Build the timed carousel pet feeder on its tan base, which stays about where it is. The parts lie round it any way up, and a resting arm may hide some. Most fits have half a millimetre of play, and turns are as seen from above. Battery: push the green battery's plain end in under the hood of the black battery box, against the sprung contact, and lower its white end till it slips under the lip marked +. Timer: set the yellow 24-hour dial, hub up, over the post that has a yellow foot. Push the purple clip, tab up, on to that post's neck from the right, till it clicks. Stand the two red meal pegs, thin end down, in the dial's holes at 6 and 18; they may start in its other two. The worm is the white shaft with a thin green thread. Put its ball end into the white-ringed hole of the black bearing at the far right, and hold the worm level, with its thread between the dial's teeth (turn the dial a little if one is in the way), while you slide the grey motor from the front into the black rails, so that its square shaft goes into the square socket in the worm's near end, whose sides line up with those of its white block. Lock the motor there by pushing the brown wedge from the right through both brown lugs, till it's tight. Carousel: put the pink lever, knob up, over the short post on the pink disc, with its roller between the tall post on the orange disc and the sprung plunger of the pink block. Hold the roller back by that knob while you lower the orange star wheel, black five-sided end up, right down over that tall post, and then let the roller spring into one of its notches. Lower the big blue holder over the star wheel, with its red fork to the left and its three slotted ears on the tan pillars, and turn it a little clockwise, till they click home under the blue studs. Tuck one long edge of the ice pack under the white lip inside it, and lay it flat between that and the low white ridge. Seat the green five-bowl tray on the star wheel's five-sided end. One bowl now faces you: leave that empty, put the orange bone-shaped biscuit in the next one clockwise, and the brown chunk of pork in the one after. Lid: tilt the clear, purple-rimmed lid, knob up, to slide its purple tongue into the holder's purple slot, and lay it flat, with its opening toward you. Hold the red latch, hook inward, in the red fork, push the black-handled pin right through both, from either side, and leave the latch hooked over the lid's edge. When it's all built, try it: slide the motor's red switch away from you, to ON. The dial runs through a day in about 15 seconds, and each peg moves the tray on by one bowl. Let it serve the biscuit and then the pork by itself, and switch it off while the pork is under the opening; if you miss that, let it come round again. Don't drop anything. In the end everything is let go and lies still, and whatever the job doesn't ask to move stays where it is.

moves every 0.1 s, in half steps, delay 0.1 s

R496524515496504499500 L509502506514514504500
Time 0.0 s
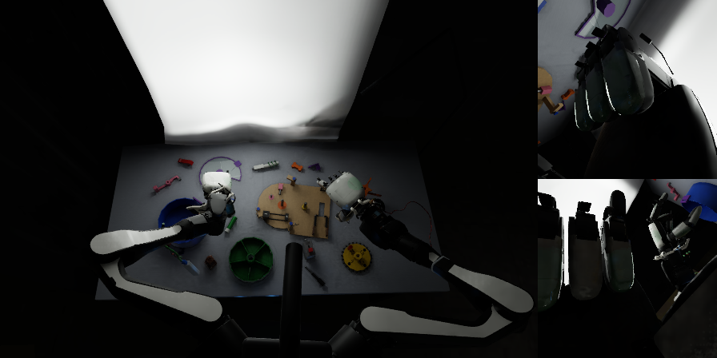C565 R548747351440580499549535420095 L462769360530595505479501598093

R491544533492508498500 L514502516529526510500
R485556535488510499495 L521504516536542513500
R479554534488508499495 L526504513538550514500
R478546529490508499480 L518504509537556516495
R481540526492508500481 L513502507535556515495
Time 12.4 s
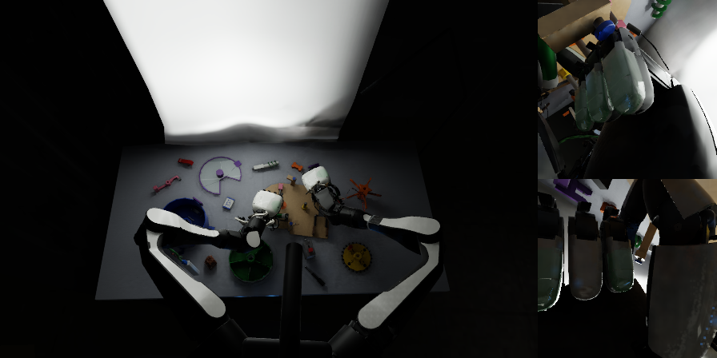C565 R541794375459591495521504402000 L507789351550586500518489598015

R497522479491500502500 L477502508500496506490
R499520479492500500500 L477502508501494504490
R498520477492498500500 L477502508501494504490
R498522477491498502500 L477502508503494505490
R499522479491500502500 L477502508503494505490
R499522479492500500500 L477504508501494504490
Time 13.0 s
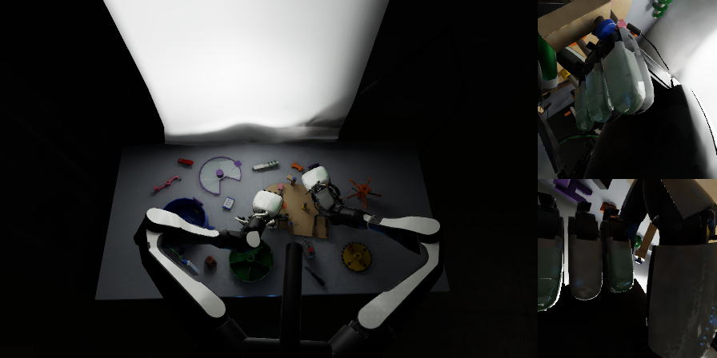C565 R541794375459591495521504402000 L507789351550587500518490598015

R498522477492498500500 L477504508501494504490
R498522477491500502500 L477504508501494504490
R498522477491500502500 L483502508501494502490
R497522479492500500500 L490500508501494498490
R499522479492498500500 L494500507501496498490
R498522477489498501500 L498500506501498498490
R498520477489498501500 L503500503501498496490
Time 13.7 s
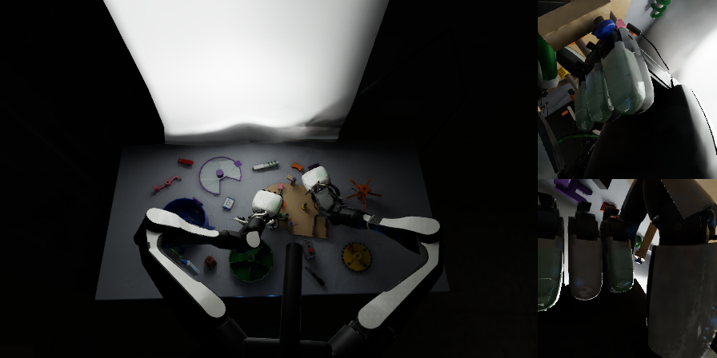C565 R541794375460591495521504402000 L507789352552585500516490598015

R498520477491500502500 L510498501502500494490
R497522479491500502500 L508500500
R499522479491500502500 L504500499
R499522479491500502500
R498522477491500502500
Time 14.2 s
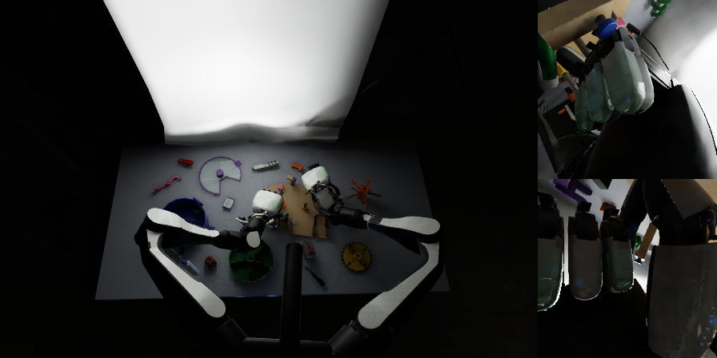C565 R541794375459591495521504402000 L508789352554584501515489598015

R498522477491500502500
R498522477491498502500
R500522477492498500500
R498522477492498500500
R498522477492500500500
R497522479491500502500 L502498499499502496490
R499522479491500502500 L502494499498506493490
R498522477491498502500 L498502499499506498490
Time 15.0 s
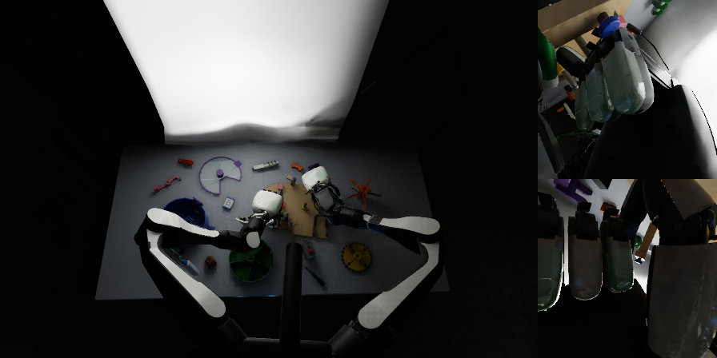C565 R541794375459591495521504402000 L509789351556583500516489598014

R498522477491498502500 L491510504
R498520477492498500500 L486512505501500504490
R498522477492498500500 L482510504500500506490
R497522479491500502500 L481506501500498506490
R499522479492500500500 L479506503500498506490
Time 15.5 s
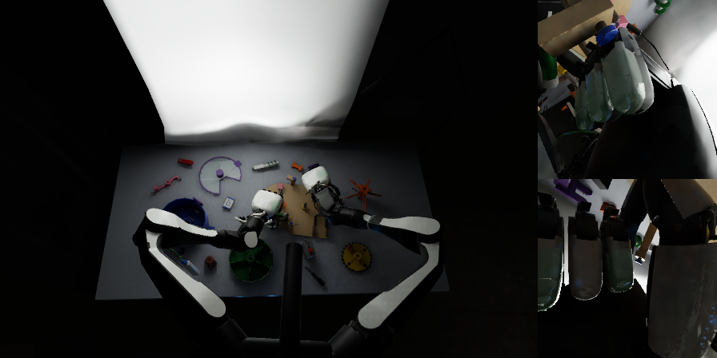C565 R541794375459591495521504402000 L508789352555583499519488597014

R498522477490498499500 L479506503
R498522477489498501500 L477506502498498506490
R498522477491500502500 L472508503498496508490
R498522477491500502500 L474508504498496506490
R498522477491500502500 L479508503499496504490
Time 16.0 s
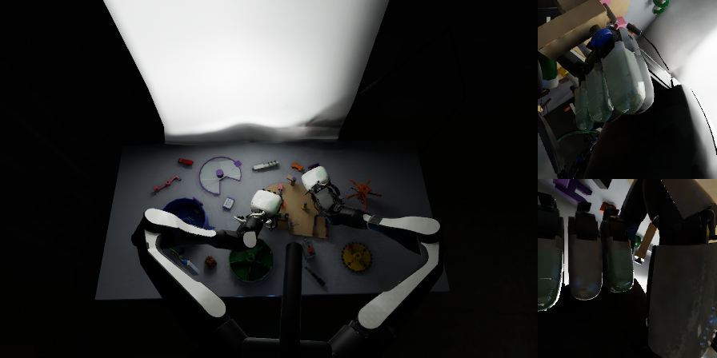C565 R541794375460591495521504402000 L507789352554584499521488597014

R497522479491500502500 L479508503499496504490
R499522479491500502500 L479508503497494505490
R498522477491500502500 L478508505497494505490
R498522477491500502500 L478508505497494503490
R498522477491498502500 L478508505499494504490
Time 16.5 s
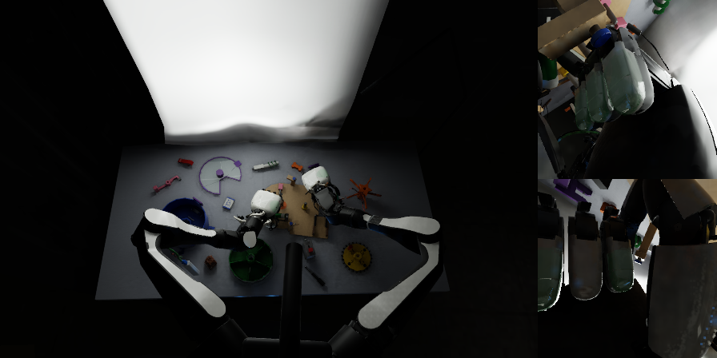C565 R541794375459591495521504402000 L507789352553585499521488597014

R497522479491498502500 L478508505499496504490
R498522477491498502500 L479508503499496504490
R498520477492498500500 L485506502497494503490
R498522477492498500500 L491504502498494501490
R497522479491500502500 L498502501498494501490
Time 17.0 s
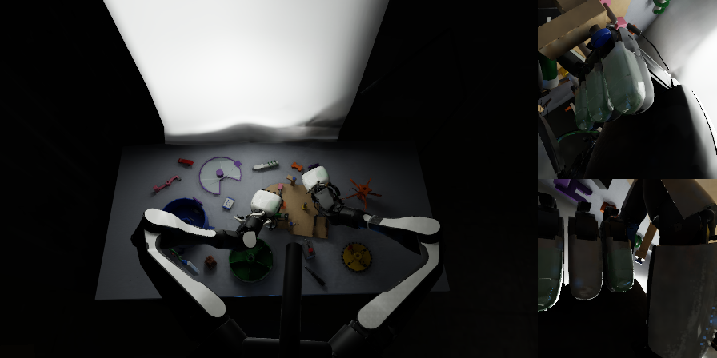C565 R541794375459591495521504402000 L507789352553585499521488597014

R499522479491500502500 L502500501498494499490
R498522477492500500500
R498520477492498500500 L506498500
R498522477489498501500 L511498499496498499490
R499522479491500502500 L509498498
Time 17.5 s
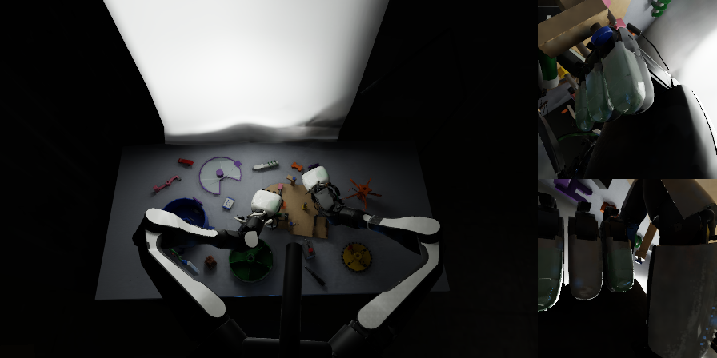C565 R541794375459591495521504402000 L507789352553585500518489598014

R497520479491500502500 L504498499
R498522477491500502500
R498522477491500502500
R498522477491500502500
R498522477492498500500
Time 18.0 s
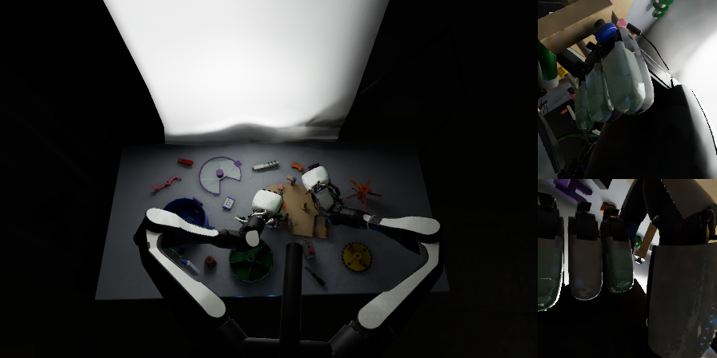C565 R541794375459591495521504402000 L508789352553585499517490598014

R499522479492498500500
R499520479492498500500
R498522477491498502500
R498522477491500502500 L502500499501500498490
R500522477492500500500 L503500497499502496490
R498522477490498499500 L499508498498502499490
R499522479490500499500 L490514499501502504490
R498522477491500502500 L483512502
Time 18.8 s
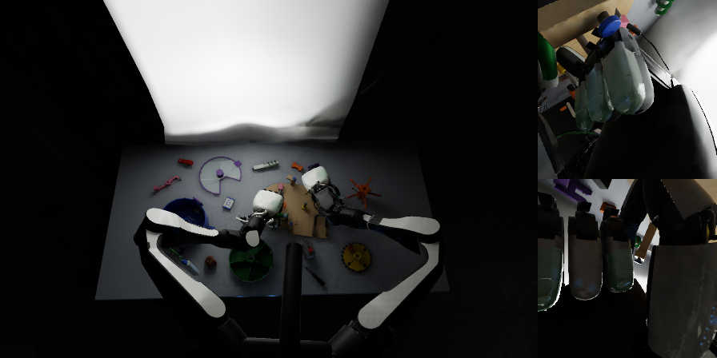C565 R541794375460592495521504402000 L508789351555584499518490598014

R498522477491500502500 L481508503500500506490
R498522477491500502500 L481506501498498506490
R498522477491498502500 L479506503498496506490
R498522477491498502500 L474506504498496506490
R500522477491500502500 L472506505500496506490
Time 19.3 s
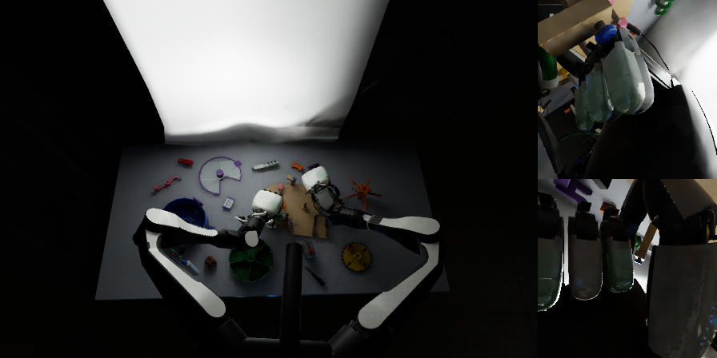C565 R541794375459591495521504402000 L507790351553585498520489597014

R497522479491500502500 L474508504498496506490
R497522479491498502500 L479508503
R498522477491498502500 L481508503
R498520477491498502500 L481508503
R498520477492500500500 L481508503
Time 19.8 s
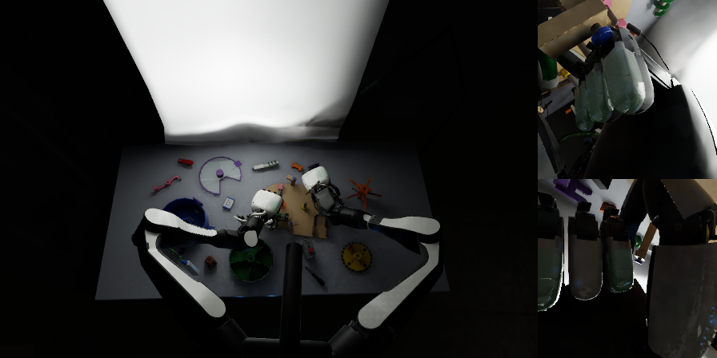C565 R541794375459591495521504402000 L507790352552586498520489597014

R499522479492500500500 L481508503
R499522479491500502500 L481508503
R497522479489500501500 L482506504
R498522477489498501500 L482506504
R498522477491498502500 L482506504
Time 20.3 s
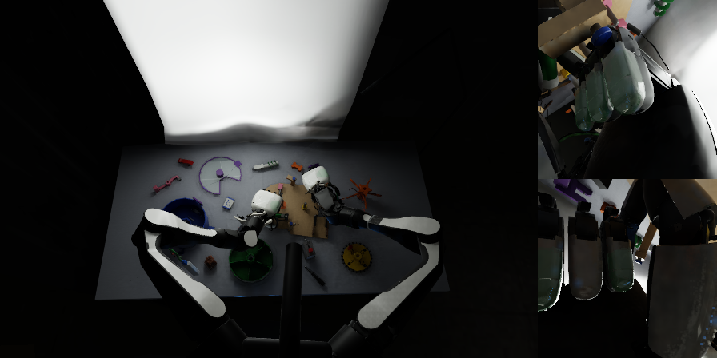C565 R541794375460591495521504402000 L507790351552586498521490597014

R498522477491500502500 L482508504
R498522477492500500500 L482506504
R498522477492498500500 L482506504
R497522479491500502500 L482506504
R499522479491500502500 L482508504
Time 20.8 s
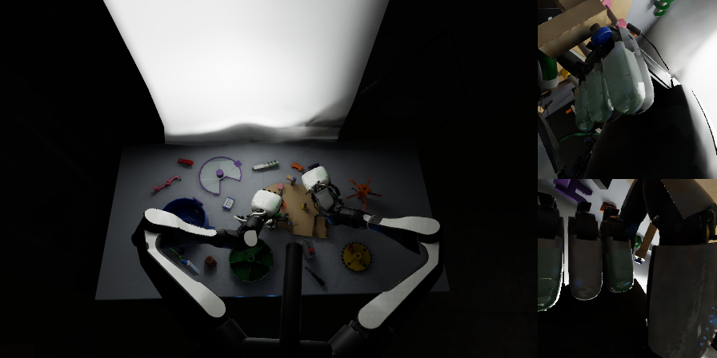C565 R541794375459591495521504402000 L506790352552586498521490597014

R498520477491498502500 L491504502499496502490
R498522477491498502500 L495502503498494499490
R497522479492498500500 L499502502
R499522479492500500500 L504500501499496498490
R498522477491500502500 L508498500499496496490
R498522477491500502500 L515496500
R498522477491500502500 L513496499
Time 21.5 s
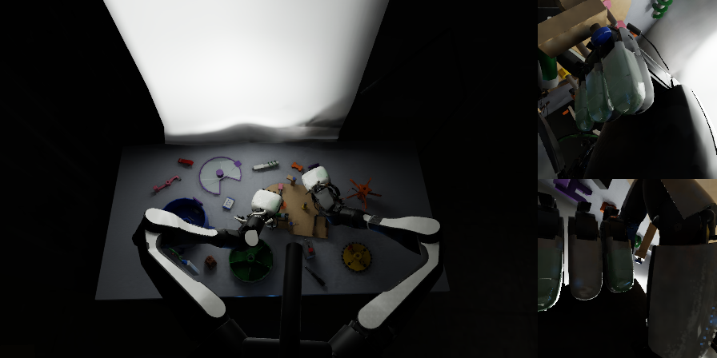C565 R541794375459591495521504402000 L507789352552585499518490598014

R498522477492498500500 L511496497
R497522479492498500500 L511498499
R499522479492498500500 L511498497
R498522477489498501500 L509498498
R498522477489500501500 L509496498
R498522477491500502500 L509496498
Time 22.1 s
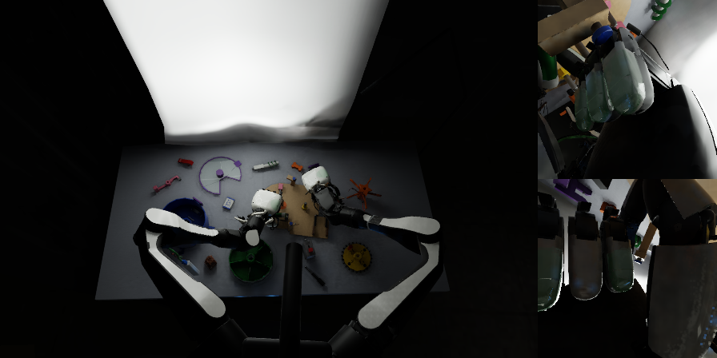C565 R541794375460591495521504402000 L507789352553585499516491598014

R498522477491500502500 L511498497
R498522477491500502500 L511498497
R498522477491500502500 L509498498
R499522479492500500500 L509496498
R499522479492498500500 L509496498
R498522477491498502500 L509498498
R498522477491498502500 L509498496
R498522477492498500500 L511498497
R498522477492500500500 L509498498
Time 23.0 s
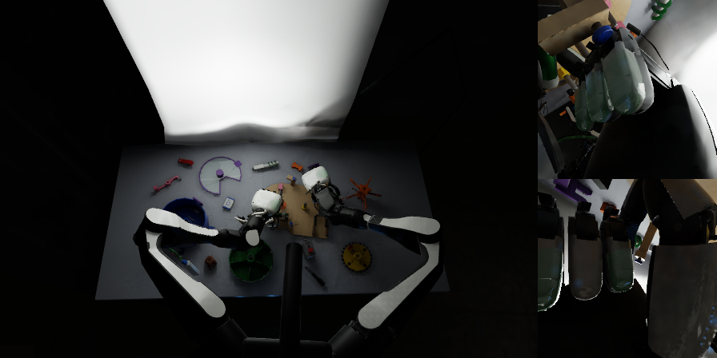C565 R541794375459591495521504402000 L507789352553585499516491598014

R498522477491500502500 L509498498
R499522479491500502500 L509496498
R499522479492498500500 L509498496
R498522477492498500500 L509498496
R498522477489498501500 L511498497
R498520477491498502500 L511498499
R498522477491500502500 L509498498
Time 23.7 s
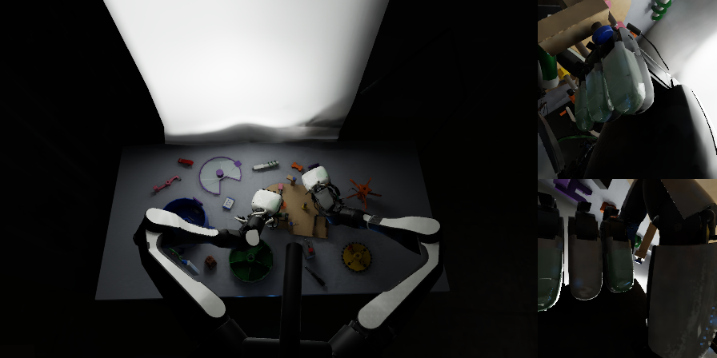C565 R541794375459591495521504402000 L507789352553585499516491598014

R500522477491500502500 L509496498
R499522479492500500500 L509498498
R499522479492500500500 L509498498
R498522477491500502500 L511502497
R498522477491500502500 L511508497
R498522477492498500500 L509508498
R499522479492498500500 L507506498
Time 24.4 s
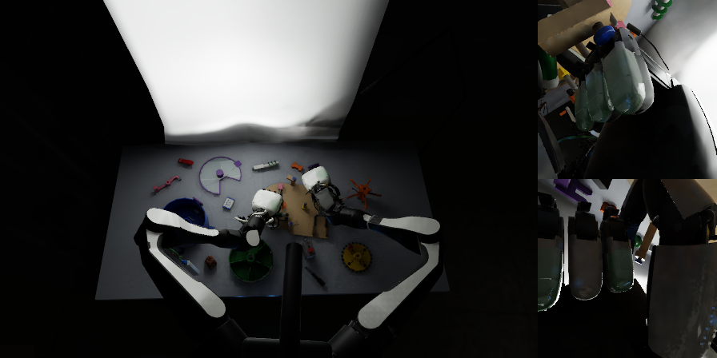C565 R541794375459591495521504402000 L507790352553585500516490598014

R499522479491500502500 L507504496
R498522477491498502500 L507502496
R498522477492498500500 L505502495
R498522477490498499500 L505502495
R498522477489500501500 L507502496
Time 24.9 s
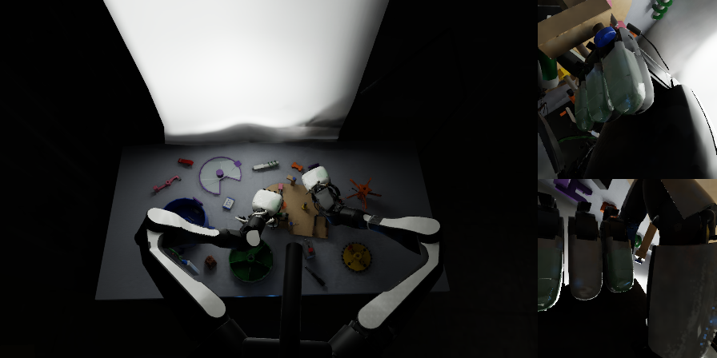C565 R541794375460591495522504402000 L508790352553585500516490598014

R498520477491500502500 L508502494
R498520477491500502500 L505502495
R497522479491500502500 L505502495
R499522479491500502500 L507502496
R499522479491500502500 L507502496
R498522477491500502500 L507502496
R498522477491500502500 L505502495
R498522477491500502500 L505502495
R498522477491498502500 L505502497
R498522477491498502500 L505502495
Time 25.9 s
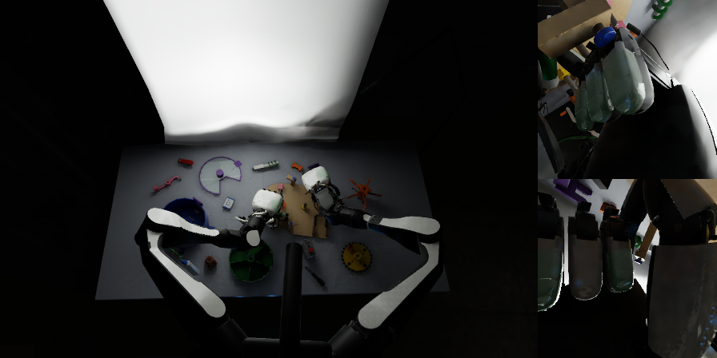C565 R541794375459591495521504402000 L508790352553585500516490598014

R499522479492498500500 L505502495
R499522479492500500500 L505502495
R498522477491500502500 L505502495
R498522477491500502500 L505502495
R498522477492498500500 L505502497
R497522479492498500500 L505502497
R499522479492500500500 L505502497
R498520477491500502500 L503502495
R498522477491498502500 L503502490
R499522479492498500500 L500502492
R499522479490500499500 L498502493
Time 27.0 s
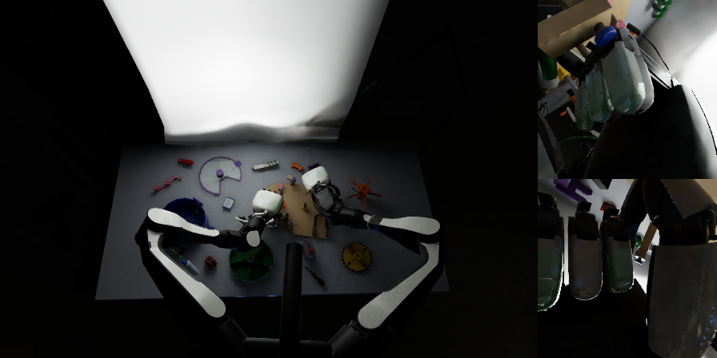C565 R541794375459591495521504402000 L508790352553585501517489598014

R498522477489500501500 L493502494
R498522477491500502500 L489502495
R498522477491500502500 L485502496
R498522477491498502500 L483504495
R500522477491498502500 L478504498
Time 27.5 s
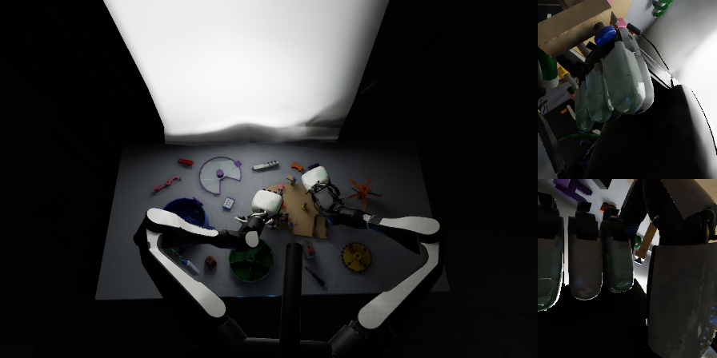C565 R541794375460591495521504402000 L508790352554584500518489598014

R497520479491498502500 L474506497
R498522477492500500500 L475506500
R500522477492500500500 L477508500
R500522477491500502500 L480508499
R499520479491500502500 L480508499497496503490
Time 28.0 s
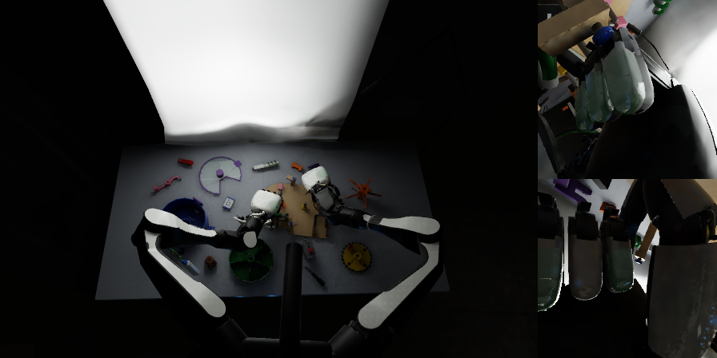C565 R541794375459591495521504402000 L507789352555584499519488597014

R499522479491498502500 L480508499497496503490
R500522477492498500500 L479508501497496503490
R500522477492498500500 L479508501497496503490
R498522477492500500500 L480508499497496503490
R500522477491500502500 L488506499502494509490
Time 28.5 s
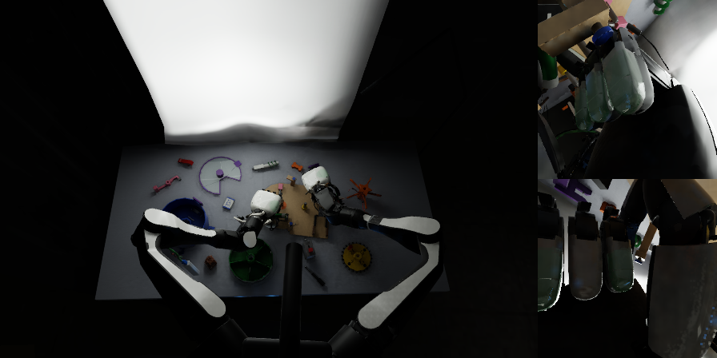C565 R541794375459591495521504402000 L507789351555583499519488597014

R499522479491500502500 L494504500507494512490
R499522479490498499500 L500502500508494510490
R500522477490498499500 L504500499508496510490
R498520477491500502500 L511498499509496513490
R500522477491500502500 L513496499508498508490
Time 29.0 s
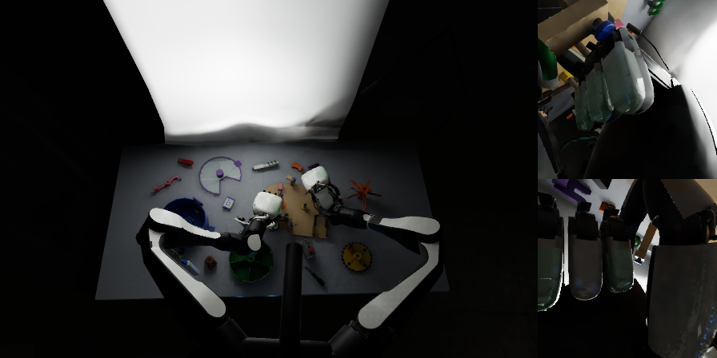C565 R541794375460591495522504402000 L506790351545589506518484597014

R499522479491500502500 L513498499506500508490
R501522480491500502500 L510500501507502512490
R500522477491500502500 L508500500504500507490
R500522477492500500500 L510498501
R500522477492500500500 L508498500
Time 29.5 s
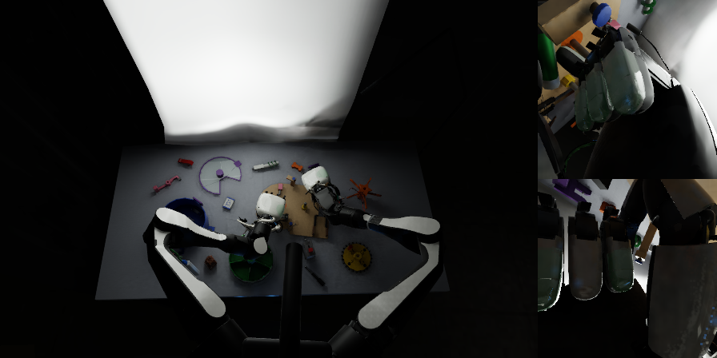C565 R541794375459591495521504402000 L507790352539592511517481597014

R500522477492500500500 L506500500
R499522479492500500500 L506500500
R499522479491500502500 L506500500
R500522477491498502500 L506500500
R500522477492498500500 L506500500
R500522477492498500500 L504500499
R500522477492500500500 L504500499
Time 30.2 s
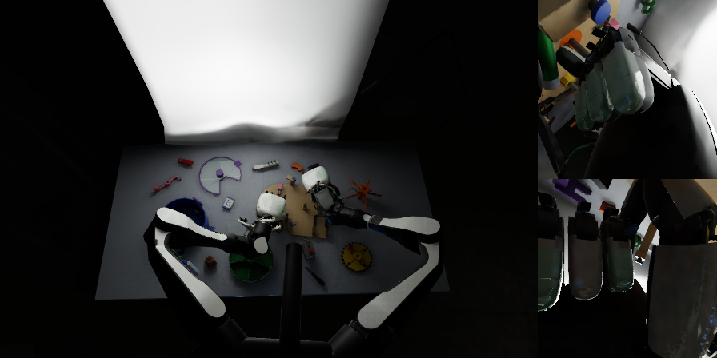C565 R541794375459591495521504402000 L507790352539591511517481597014

R500522477492500500500 L502500499
R499522479492500500500
R499522479491500502500 L505500497
R500522477491498502500
R500522477492498500500
R500522477492500500500
R500522477492500500500
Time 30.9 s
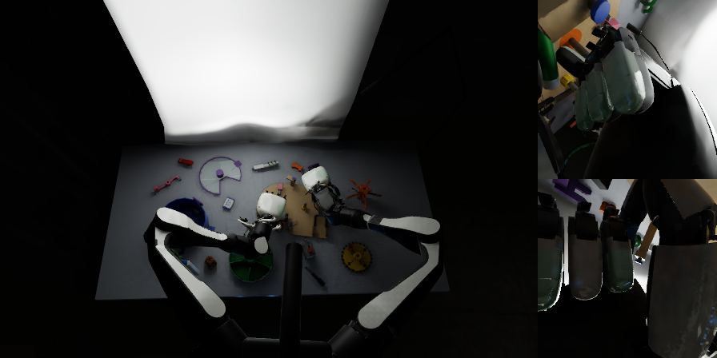C565 R541794375459591495521504402000 L507790352539591511517481597014

R499522479492500500500
R499522479491500502500 L502502499
R500522477489500501500 L503506497
R500522477490498499500 L505508497
R500522477491498502500 L503510497
R500522477491500502500 L502510494
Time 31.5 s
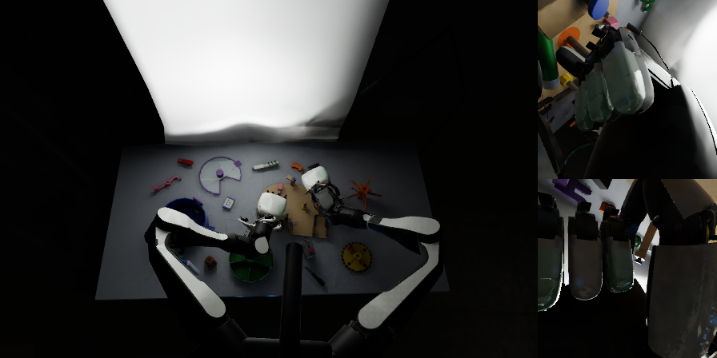C565 R541794375459591495521504402000 L508790352539591512517480597014

R500522477492500500500 L502510492
R500522477492500500500 L502510492
R500522477491500502500 L502510492
R499522479491500502500 L500510492
R499522479492500500500 L500510492
R500522477492500500500 L500510492
R500522477491500502500 L500510492
R500522477489500501500 L503504490
R500522477490498499500 L503500488
R498522477491500502500 L505498489
